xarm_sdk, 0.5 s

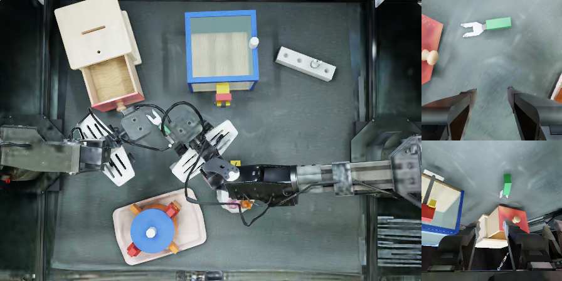R 53 48 139, 48 45 -75, -67 74 2, 33. L 16 195 119, 11 -15 -98, -82 -58 0, 36. Camera 0 -2 870, 5 0 -100, 1 -100 0
right.set_servo_cartesian([53.1, 47.9, 139.2, 178.6, 41.0, -138.8])
right.set_gripper_position(463)
left.set_servo_cartesian([16.0, 194.8, 119.0, 179.9, -10.8, -54.6])
left.set_gripper_position(495)

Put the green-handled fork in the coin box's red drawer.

right.set_servo_cartesian([47.1, -37.8, 155.1, 179.6, 40.4, -137.6])
right.set_gripper_position(476)
left.set_servo_cartesian([41.2, 176.1, 95.4, 179.8, -10.8, -98.2])
left.set_gripper_position(494)
